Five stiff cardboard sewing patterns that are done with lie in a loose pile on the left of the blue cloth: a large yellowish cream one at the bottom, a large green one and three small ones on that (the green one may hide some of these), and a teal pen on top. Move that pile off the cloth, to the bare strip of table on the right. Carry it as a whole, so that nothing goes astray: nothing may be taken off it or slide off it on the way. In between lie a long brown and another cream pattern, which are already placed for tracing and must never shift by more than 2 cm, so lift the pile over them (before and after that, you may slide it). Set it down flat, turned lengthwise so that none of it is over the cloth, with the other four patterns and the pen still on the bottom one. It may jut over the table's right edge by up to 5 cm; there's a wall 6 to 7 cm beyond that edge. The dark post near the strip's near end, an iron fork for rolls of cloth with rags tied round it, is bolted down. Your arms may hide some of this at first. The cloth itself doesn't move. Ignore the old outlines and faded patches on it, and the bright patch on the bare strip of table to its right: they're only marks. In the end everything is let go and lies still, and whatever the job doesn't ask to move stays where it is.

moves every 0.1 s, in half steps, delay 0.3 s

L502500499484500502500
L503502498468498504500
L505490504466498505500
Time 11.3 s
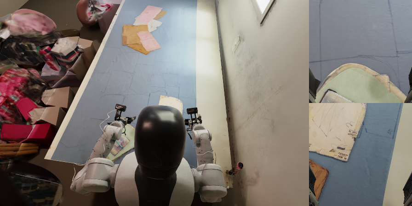C557 R564769395491555583599496513121e578768272 L447771398519558579598497479120e401754283

L505490504467500502500
L505492504465498503500
L504494502466498505500e475452593
L508492501466498505500e431400601
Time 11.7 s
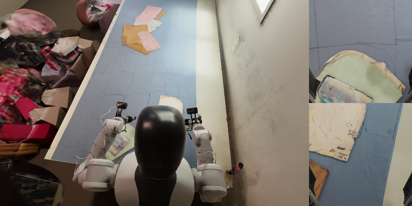C557 R564769395491555583599496513121e578768272 L448772396516575564598495481120e400752293

L496494501466496508500
L490492503466496511500
L496494501464496509500e473382585
L492494503466496508500
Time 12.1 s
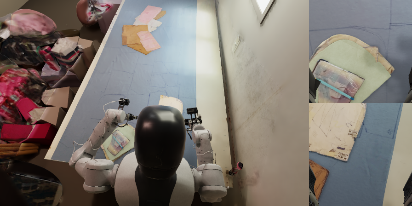C557 R564769395491555583599496513121e578768272 L450772394514591540599491485120e394738313

L492494503466494508500
L496494498465492506500e515404561
L497494500466492508500
L499496498468492507500
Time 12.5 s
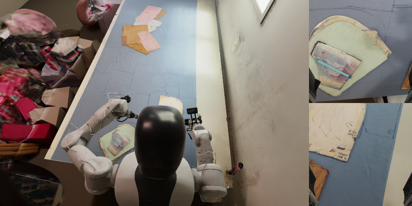C557 R564769395491555583599496513121e578768272 L451772392511598514599490490120e390718328

L502498493466490505500
L499500488468486507500
L499504486469484505500
L499510481475478503500
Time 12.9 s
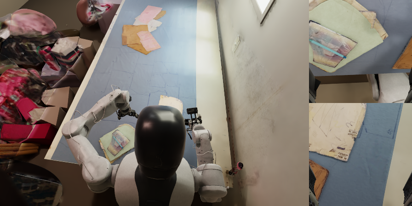C557 R564769395491555583599496513121e578768272 L452772390509599491600491498120e395704337

L498518477480472503500
L500528473490466500500
L500538473497464500500e469506478
L494544475504464502500e465508473
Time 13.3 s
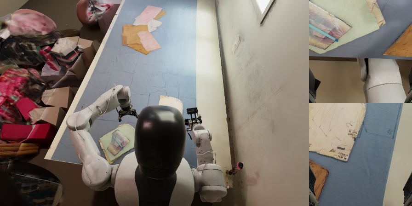C557 R564769395491555583599496513121e578768272 L452773385511595471598494516120e399697341

L486546481509466508500
L488550484508468511500
L477554492510468520500
L470556500509468528500e535442521
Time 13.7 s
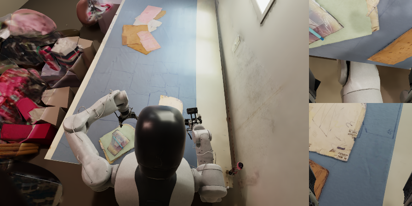C557 R564769395491555583599496513121e578768272 L453781381518596477591493541120e396695339

L472554499506472528500e545462527
L483532500503486518500
L487526502502490516500
L492528506500486517500
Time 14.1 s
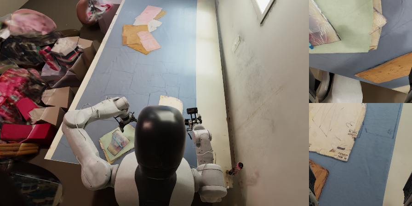C557 R564769395491555583599496513121e578768272 L450792380508599485579503561120e399687341

L491532502500486517500e542496523
L491522502501492512500
L492516506500494510500
L496514505500492510500
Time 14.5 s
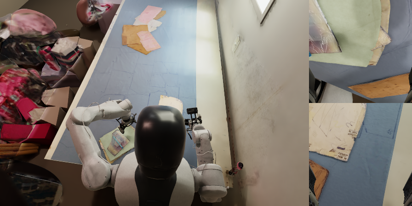C557 R564769395491555583599496513121e578768272 L448798381499599486572511569120e405685345

L496518501500494510500e545486517
L496516501499494508500e550480517
L490512507500496513500
L492512509501494512500
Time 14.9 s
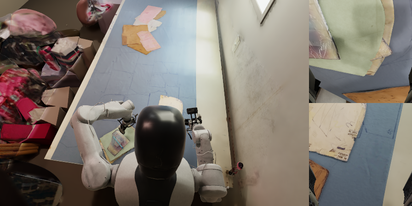C557 R564769395491555583599496513121e578768272 L448801381494599486567515572120e411685347

L497512502500496507500
L496508498e528490507
L499504498e524486505
L497498502
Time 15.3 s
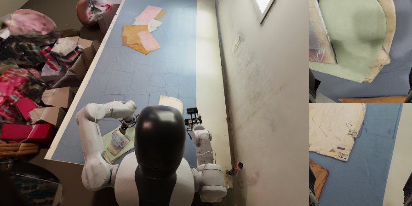C557 R564769395491555583599496513121e578768272 L447803382488598486564519575120e417684350

hold
hold
hold
L499504496490500507500
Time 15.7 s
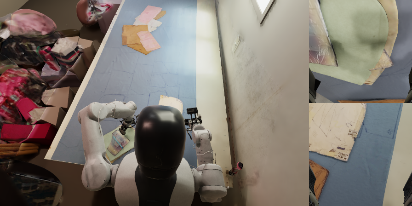C557 R564769395491555583599496513121e578768272 L446803382487598485563519575120e423683351

L500510493482500516500
L500516493479500518500
L495516494478500521500e647516510
L488514501489502516500e607514503
L487514510500504510500
L490510503
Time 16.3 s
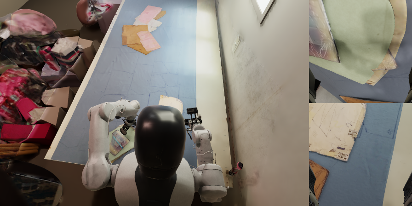C557 R564769395491555583599496513121e578768272 L447805380480594472560535572120e433685353

L499510498
L500508497e532502496
L499508496e541500495
L494504502
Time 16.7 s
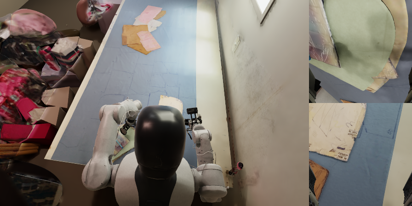C557 R564769395491555583599496513121e578768272 L446807381474592470559539570120e447687353

L492504503
L497506500
L499506498e522504496
L499506498e526504495
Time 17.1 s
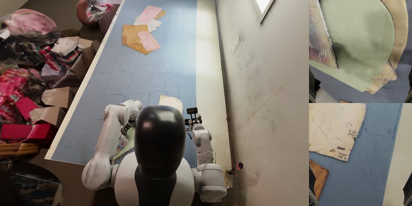C557 R564769395491555583599496513121e578768272 L446808381474592470559540570120e451688352

L496508498
L498510497
L499510498
L499510498
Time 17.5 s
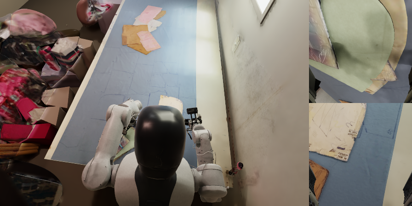C557 R564769395491555583599496513121e578768272 L446808381474592470559540571120e453688352

L498510497
L499504496
L499504496
L499504496
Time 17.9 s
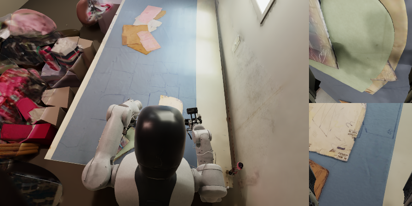C557 R564769395491555583599496513121e578768272 L446808381474592470559540571120e454688352

L499504496
L499504496
L499504496
L499504496
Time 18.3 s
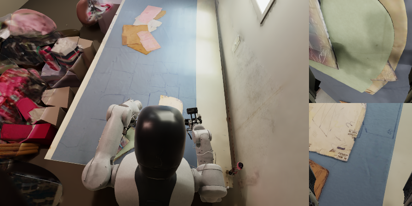C557 R564769395491555583599496513121e578768272 L446808381474592470559539570120e454687352

L499504496
L499504496
L499504496
L498498491
L496492488
L496494481
L495498479
L494500472499504498500
L497498470499510498500
L497498470500512500500e515478494
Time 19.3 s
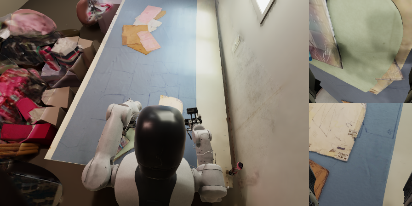C557 R564769395491555583599496513121e578768272 L445808377474592470559540570120e454684351

L497498470500512500500e515480494
L495498469498512501500
L494500472498510501500
L498500477498508501500
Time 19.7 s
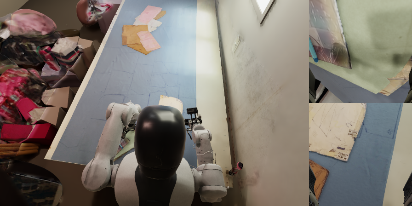C557 R564769395491555583599496513121e578768272 L445807372473592473565539566120e455681351

L501500484
L499502486500504500500e487494502
L499502486500506500500e484492502
L500502480
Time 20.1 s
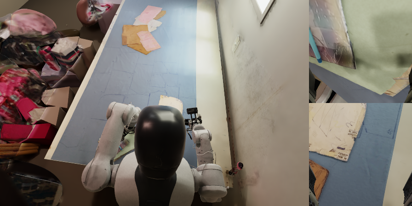C557 R564769395491555583599496513121e578768272 L444807368470592474568540562121e456678350

L500502483497504500500
L498504484
L500504487
L499504488
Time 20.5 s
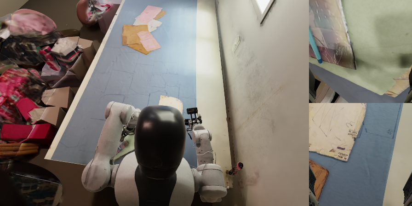C557 R564769395491555583599496513121e578768272 L443807367469592475570539560121e455677350

L500504490
L500504490
L500504490
L500504490
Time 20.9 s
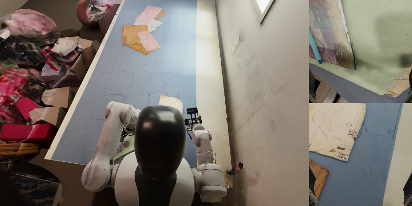C557 R564769395491555583599496513121e578768272 L443807366469592476570539559121e455677350

L500504490
L500502490
L500502490
L500504490
L501504492
L501504492
L500504493
L500502493
L501502492
L501504492
L501504492
L499494496
L500484500
L503484518499494498500
L506488538502490499500
L502496533503492500500
L501502524503494500500
L502502523503494500500
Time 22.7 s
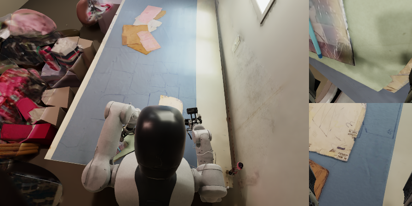C557 R564769395491555583599496513121e578768272 L444805368471592473568540561121e455677350

L501502524503494500500
L501502522502494499500
L500504517
L498506514
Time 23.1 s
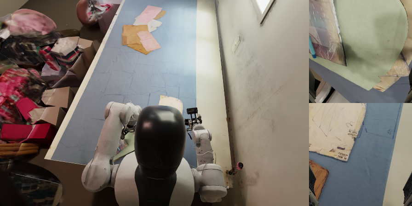C557 R564769395491555583599496513121e578768272 L445806371471592472566540564121e454679350

L499506508
L498504507
L498502507
L498502507
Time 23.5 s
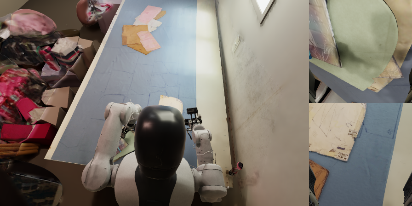C557 R564769395491555583599496513121e578768272 L445807373472592472565540565121e454681351

L496502505e512504499
L496502505e512504499
L499502506
L499502506
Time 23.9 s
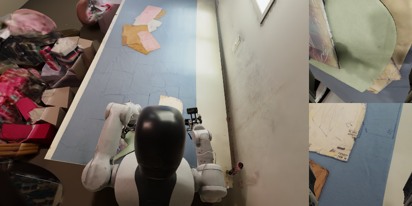C557 R564769395491555583599496513121e578768272 L445808373473592471565539565121e454682351

L499500506
L500498507
L500498507
L500498507
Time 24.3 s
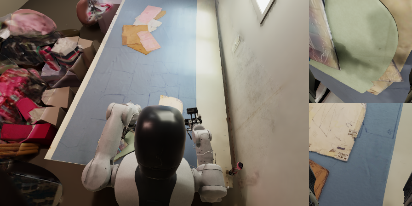C557 R564769395491555583599496513121e578768272 L445808373472592471565540565121e455682351

L501498504
L500500503
hold
L499496498
L498492494
L497494490
L495498486
